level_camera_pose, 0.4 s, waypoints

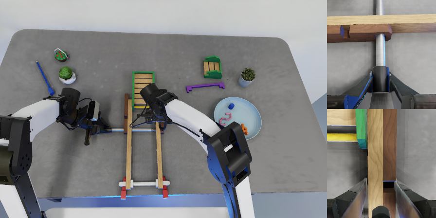R 46 827 403, 1 96 26, 100 -2 4, 32. L -155 826 354, 70 71 1, 3 -1 -100, 20. Camera 842, 7 88 48, 100 -8 0
R511707351501596526600498504032 L461706339570571501503499400020

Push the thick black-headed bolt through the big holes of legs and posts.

R510707350499597526600500505032 L464706338571571500502499400000
